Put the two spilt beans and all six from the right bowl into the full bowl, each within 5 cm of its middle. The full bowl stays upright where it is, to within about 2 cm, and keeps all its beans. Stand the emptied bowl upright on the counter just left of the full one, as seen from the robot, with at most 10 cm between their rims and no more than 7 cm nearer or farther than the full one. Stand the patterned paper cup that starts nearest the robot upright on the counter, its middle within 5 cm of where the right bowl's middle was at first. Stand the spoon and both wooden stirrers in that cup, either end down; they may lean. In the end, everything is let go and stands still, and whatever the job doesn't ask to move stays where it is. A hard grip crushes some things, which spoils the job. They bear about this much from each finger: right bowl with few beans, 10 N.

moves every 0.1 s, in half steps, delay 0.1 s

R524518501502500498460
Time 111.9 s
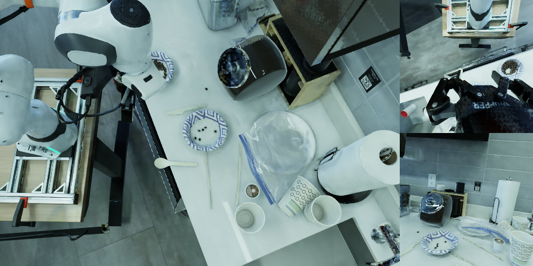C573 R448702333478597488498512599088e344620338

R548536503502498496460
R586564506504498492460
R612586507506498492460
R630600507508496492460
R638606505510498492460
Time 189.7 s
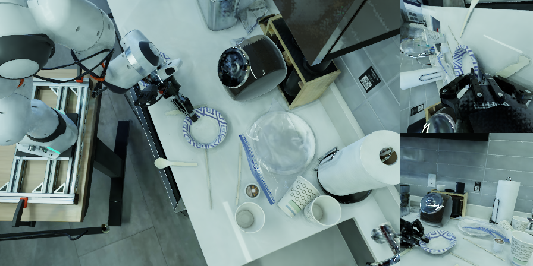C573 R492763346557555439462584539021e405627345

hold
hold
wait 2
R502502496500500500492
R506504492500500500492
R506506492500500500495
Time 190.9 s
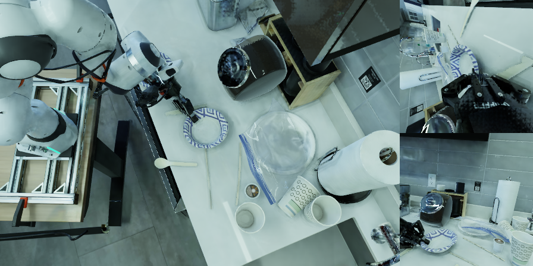C573 R492764345558555439461584539013e405627345

hold
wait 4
R502496496
R502492494
R504482494
R502474494
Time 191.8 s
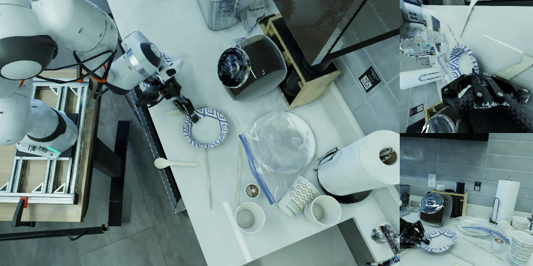C573 R493764345558555439462584539013e405627345

R498458496
R492444498
R474418505
R456398513
R431408548496486504500
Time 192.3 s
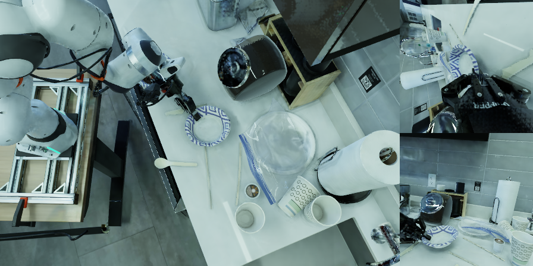C573 R494759346558555440463583541013e401625345

R410426582496472504500
R393450608494462504500
R385468615494460504500
R387476617494460504500
R391478617494460504500
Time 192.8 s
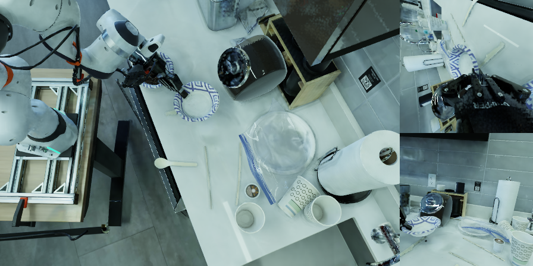C573 R482751366567557453454582535013e385620347

R397478616494462504500
R399478616494462504500
R403478614492460504500
R403478614492460502500
R405480614492460502500
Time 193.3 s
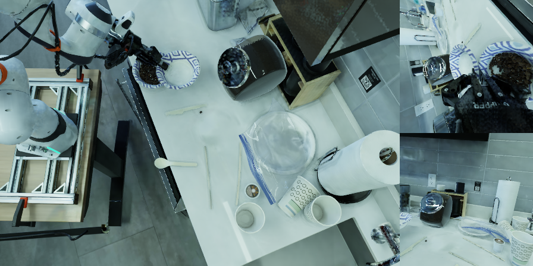C573 R464750392576560473445580522013e375618350

R405482614494460502500
R407484616494460502500
R411484618494462502500
R415484620494462502500
R417486624494462502500
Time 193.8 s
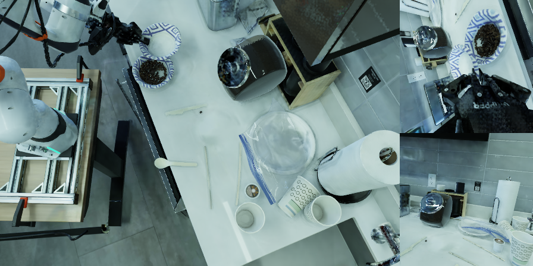C573 R447749417579561494440579507013e370618351

R425500608494466502500
R436516595494470502500
R459546563492478502500
R479570538492488500500
R494574518494496500500
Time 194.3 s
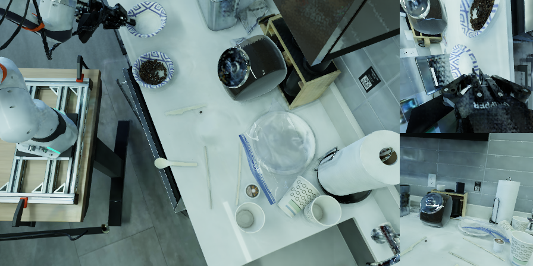C573 R434750435578562509438579495013e373619355

R496572510
R498558508
R500544506
R502526504
R502510504
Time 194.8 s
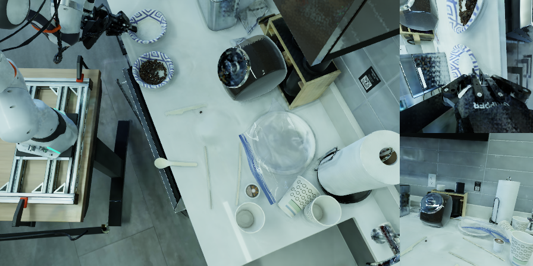C573 R433762436576564509437577492013e386624362

R504500502498502494500
R504492502500502492500
R504492500500500492500
R502492500498500492500
R500494498
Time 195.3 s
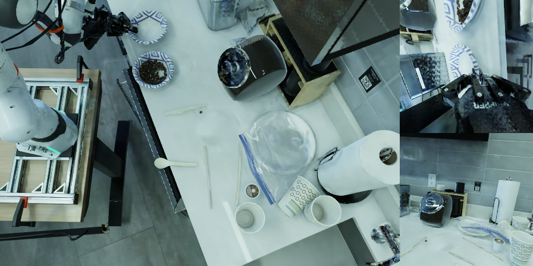C573 R434764437577563509437578493013e389625363

R500496498
hold
R502500496
R500500496
hold
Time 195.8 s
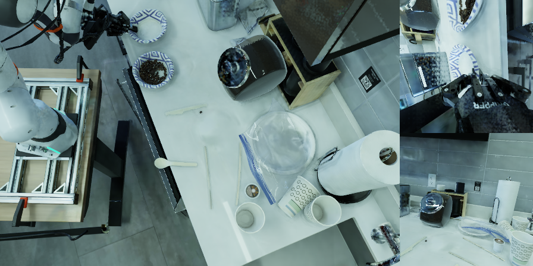C573 R434763437579561509439579492013e388625364

hold
hold
R498500498500500502509
R498500496500500502509
R480486496500500502506
R462472493
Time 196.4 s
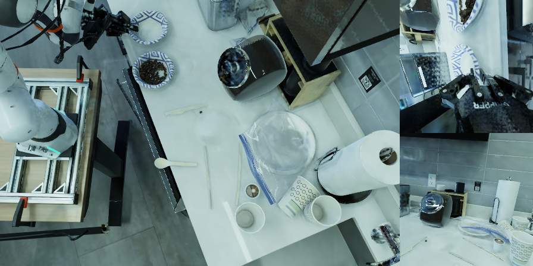C573 R434763437578561509439579493022e388625364

R444456493
R434440492
R450432479502504498500
R471430465506512498500
R517434438518534502500
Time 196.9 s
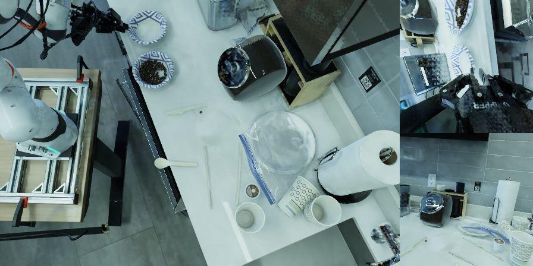C573 R425758436577563506437577498022e379622361

R554440417526554507500
R587446394534568509500
R607452380538574509500
R599466388542576509500
R582478404544580509500
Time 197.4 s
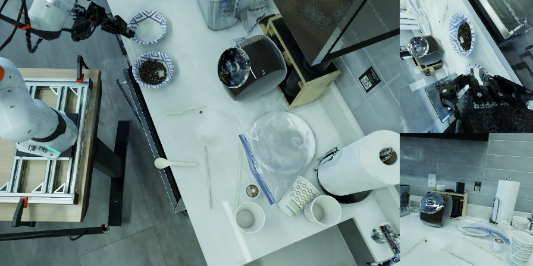C573 R436749420572567486440572535022e367618352

R574490410544580511500
R576498410544582511500
R586502408544582511500
R594502406544582511500
R596502408546582511500
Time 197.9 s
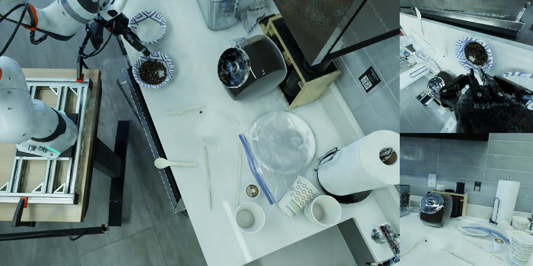C573 R451748401554578469468553578022e367618348

R596502410546584511500
R598504412544584511500
R598508414544584511500
R600512416544584511500
R602514416544584511500
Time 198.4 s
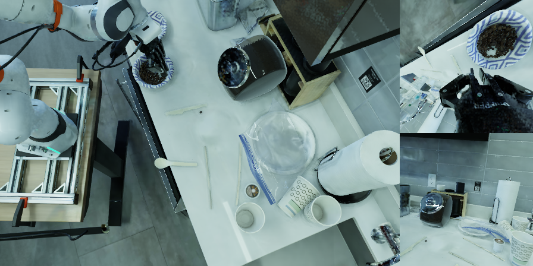C573 R468748382529590469515528595022e374618345

R604514416542584511500
R606514416542584511500
R608514417542582511500
R610514415542582513500
R600516422538574513500
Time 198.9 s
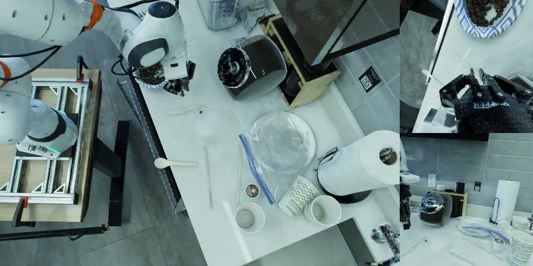C573 R485749364508598485566506575022e385619342

R588518432534566513500
R563532453522540511500
R543542473510518506500
R524536489504504506500
R516522498
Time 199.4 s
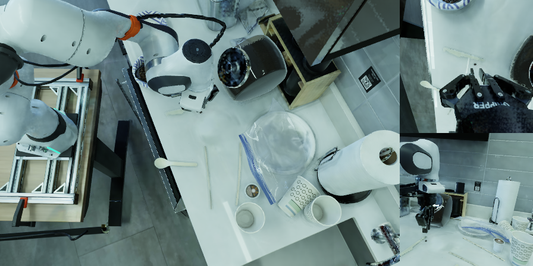C573 R496754353500600500587500549022e397623338

R516506498
R516498498
R514496496
R510498496
R506500496
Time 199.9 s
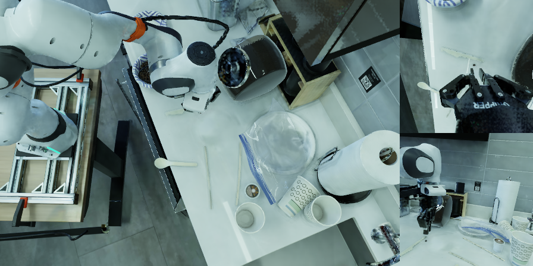C573 R498755353500600500587500549022e400624338

R502502496
hold
hold
hold
hold
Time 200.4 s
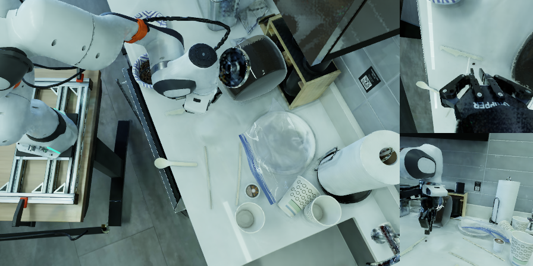C573 R499756352499600501587500549022e401625338

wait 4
R498516500
R498530500
R498542502
R500544502
R504542502
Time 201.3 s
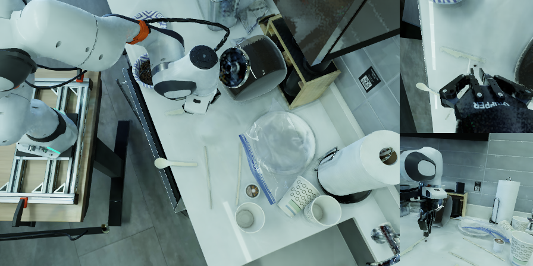C573 R497759353497600501587502549022e403625338

R506534500
R506528500500500494500
R508526498498500494500
R506524498498500494500
R506522496498500494500
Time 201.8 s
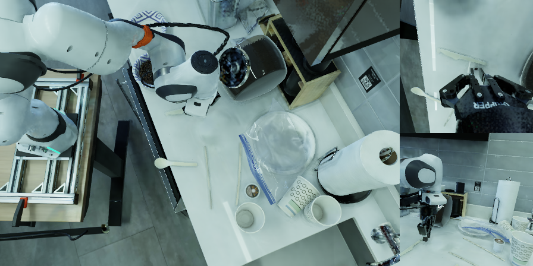C573 R497764353497600502587502549022e406627338

R506520496498500494500
R506516496498500494500
R506510496498500494500
R506508494498500492500
R506506494498500492500
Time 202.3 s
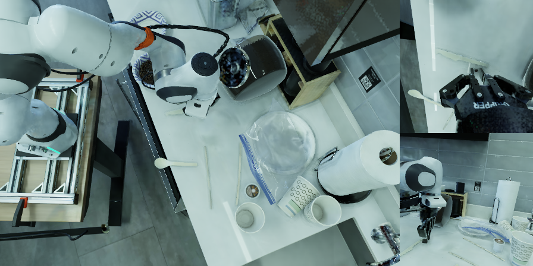C573 R497766354497600502587502549022e407628338

R506506494496500494500
R500506494
R498506494
R498502496
hold
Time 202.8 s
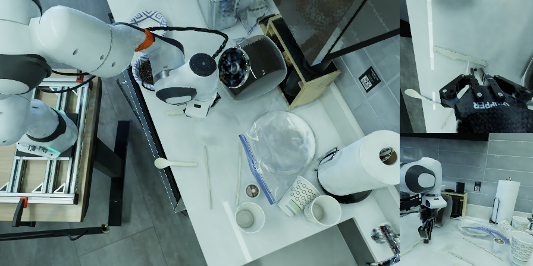C573 R498767353499600501586500550022e408628338

hold
hold
hold
hold
hold
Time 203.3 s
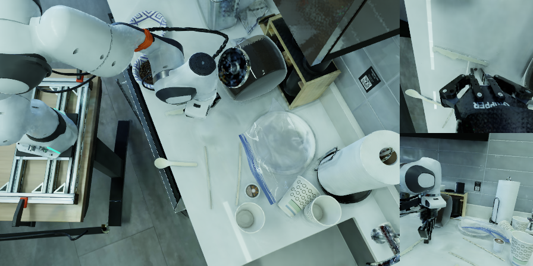C573 R499767353499600500587500549022e408628338

hold
R496500502
hold
R496500502502500500478
R496500502502500500478
R498500502502500500481
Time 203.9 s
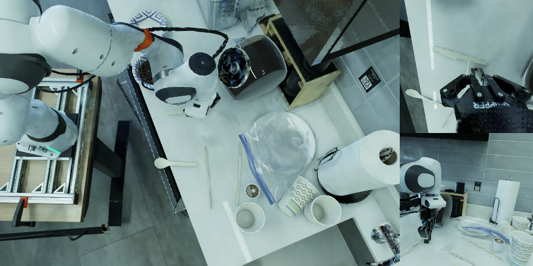C573 R498767353499600500587500549014e408628338

R500500502502500500491
R500500502502500500492
R500500502502500500492
R500470504502500500492
R500442504
R477410523500492500492
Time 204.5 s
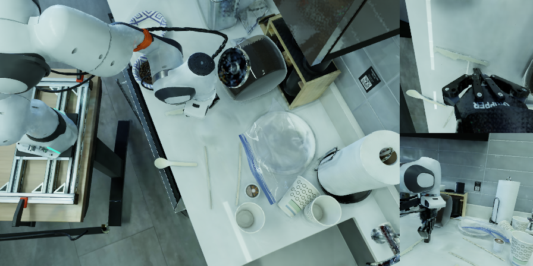C573 R498766353500600501587500549008e406627338

R451386543500482502492
R412402574500464502492
R384428593500448502492
R364458603500440504492
R356478603498438504492
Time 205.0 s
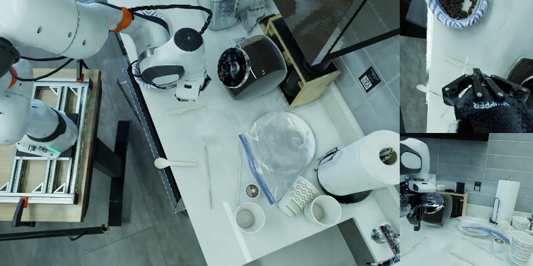C573 R489753365501600501578498562008e393622340

R358484599498440502492
R364484597500440500492
R382486589500438498492
R398488580500438498492
R425508560500454498492
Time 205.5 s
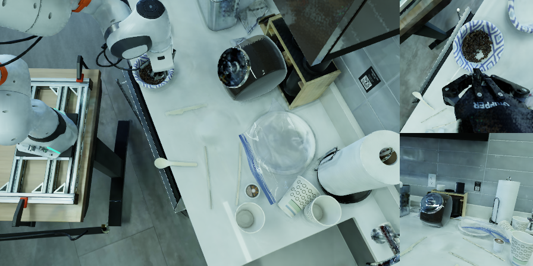C573 R463752385498600500550501587008e378618344

R445526545502472498492
R471540525502484498492
R490548514502492498492
R502534510502494500492
R508520508
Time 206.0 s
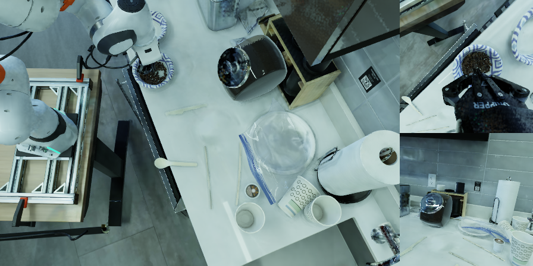C573 R452758392499600500537500593008e375618345

R512508508
R514500508
R516498508
R516496508
R514498506
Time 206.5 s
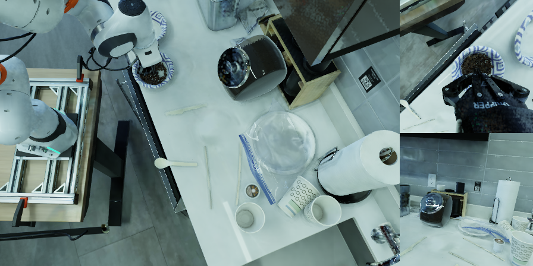C573 R452760392499600500537500593008e377618345

R512498506
R510500502
R506500500
hold
hold
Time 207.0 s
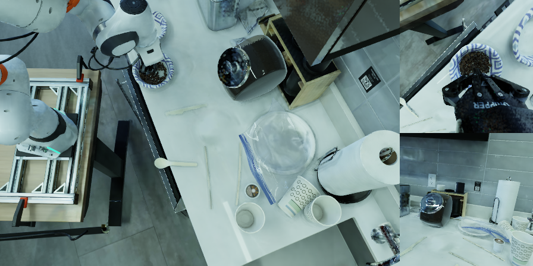C573 R454760393499600501535500594008e378618346

hold
hold
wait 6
R498498498500500500514
R498498498500500500514
R502470492500500500513
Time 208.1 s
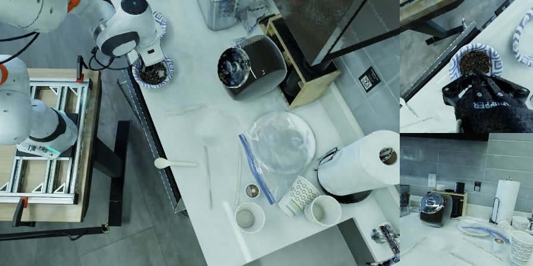C573 R454760393499600501535500594012e378618346

R506440486500500500505
R533426447500494500500
R558422409500486498500
R577436376500482498500
R585454360500480500500
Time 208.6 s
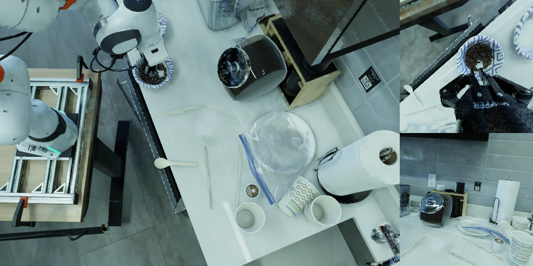C573 R459751385499600499530501595021e373617343

R587468358498478500500
R589474360496476500500
R589478362496474502500
R593480366496474502500
R597484366496476502500
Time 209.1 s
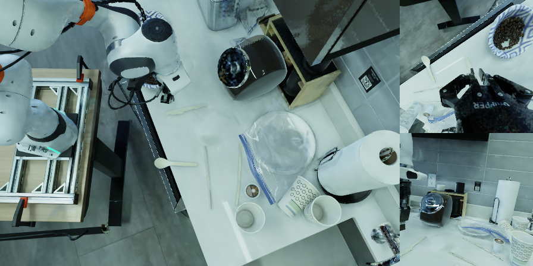C573 R475743357500600497516503599021e374617339

R599486366496476502500
R601488364496474502500
R603488364498474504500
R605488362496474504500
R607490360496474502500
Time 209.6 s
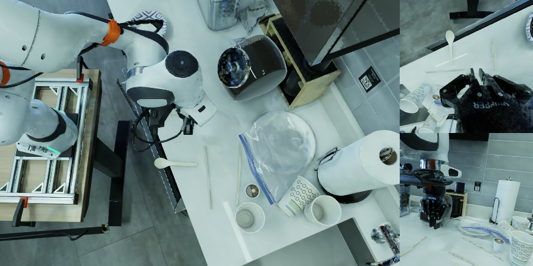C573 R491738330501600495501505600021e383619335

R607490360496474502500
R607492360496476502500
R609490361496476502500
R611490361496474502500
R613492363496474502500
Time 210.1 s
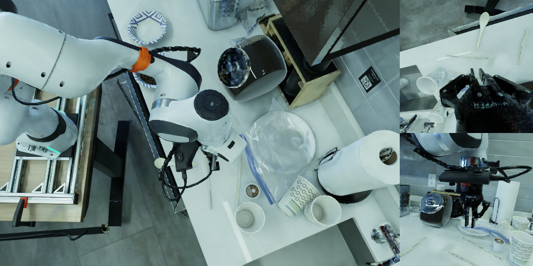C573 R507733302502600492485508599021e396623330

R615492363496474502500
R613496371498476502500
R611498379498476502500
R590518414500482502500
R571538448502490500500
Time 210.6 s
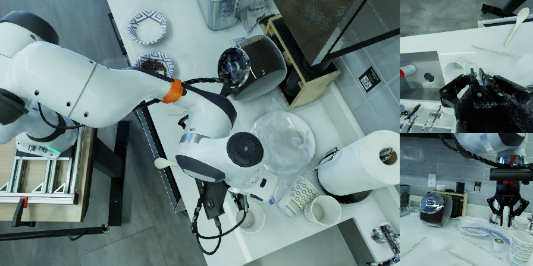C573 R523728276503599488470512595021e410631323

R551540479
R538532497
R528518505
R524508507
R520506508
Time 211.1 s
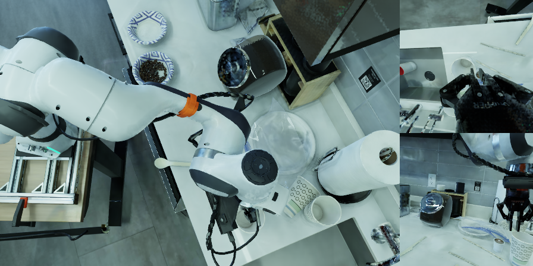C573 R528733270502599488467512594021e417637319

R518508508
R514510506
R512510504
R508506502
R504502500
